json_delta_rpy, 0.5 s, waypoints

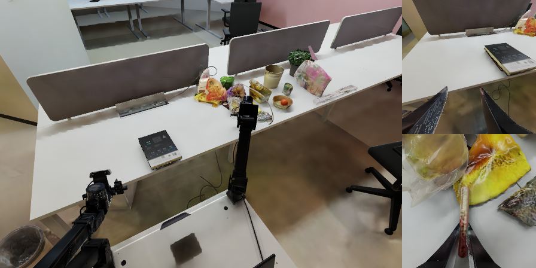R 460 -682 12, 46 -31 -83, -58 -82 -2, 9. L 268 202 135, 90 -23 -38, -25 -97 -1, 60. Camera -381 94 906, 65 -35 -68, -47 -88 0

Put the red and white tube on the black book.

{"right": {"position": {"x": -5.3, "y": 9.3, "z": 61.7}, "rotation": {"roll": -1.1, "pitch": 0.5, "yaw": -0.3}, "grip": 0.00}, "left": {"position": {"x": -0.7, "y": -2.8, "z": -2.6}, "rotation": {"roll": -0.5, "pitch": 0.8, "yaw": -0.9}}}
